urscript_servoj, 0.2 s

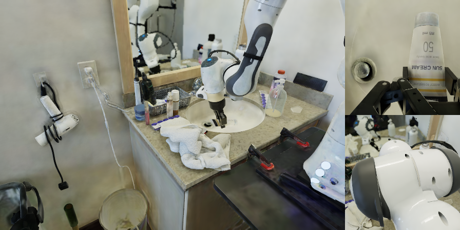R joints -11 36 9 -129 -62 152 -12, 473 -28 -50, -2 -33 -94, -92 37 -11, 52. Camera -100 629 505, 72 -46 -52, -54 -84 1
servoj([-0.1843, 0.6337, 0.1620, -2.2580, -1.0851, 2.6500, -0.2178])
rq_move(103)

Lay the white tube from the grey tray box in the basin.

servoj([-0.1435, 0.7277, 0.1124, -2.1959, -1.1734, 2.6863, -0.1283])
rq_move(220)
